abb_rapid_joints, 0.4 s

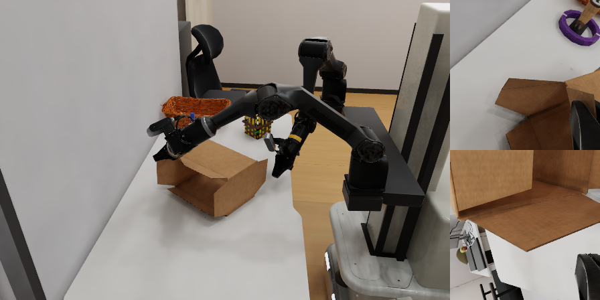R joints 66 143 -54 9 -54 84, 217 121 74, 45 72 -53, -28 -44 -85, 0. L joints 6 145 -112 -66 62 89, 546 179 176, 29 -77 -57, -82 -51 27, 3. Camera 276 1183 758, 9 -87 -49, -99 -11 0
T_ROB_R: MoveAbsJ [65.9,142.6,-53.7,8.6,-54.4,84.5], vmax, fine, tool0;
T_ROB_R: g_MoveTo 0.0;
T_ROB_L: MoveAbsJ [5.7,145.4,-111.7,-65.9,61.6,89.0], vmax, fine, tool0;
T_ROB_L: g_MoveTo 2.6;

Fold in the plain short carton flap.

T_ROB_R: MoveAbsJ [65.4,144.0,-57.3,7.8,-50.2,83.9], vmax, fine, tool0;
T_ROB_L: g_MoveTo 0.0;
